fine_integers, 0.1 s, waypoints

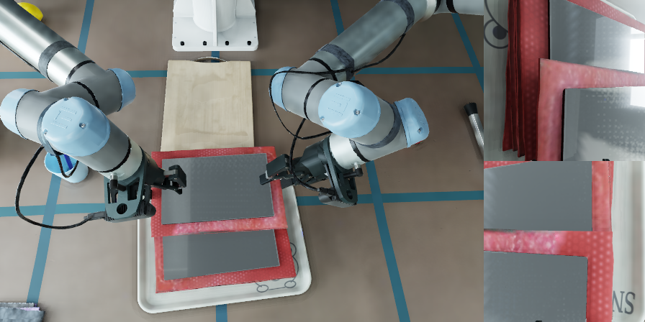R 596 -119 86, -1 26 -97, 4 -97 -26, 66. L 586 119 98, 3 -64 -77, 3 -76 64, 61. Camera 850 2 799, -41 7 -91, 6 100 5
59579,-11890,8600,-28828,-533,108,6579,58603,11864,9778,24417,533,177,6077

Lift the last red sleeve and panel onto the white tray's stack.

64058,-11208,9110,-28640,50,-71,6536,62584,12076,10286,24406,583,212,6000
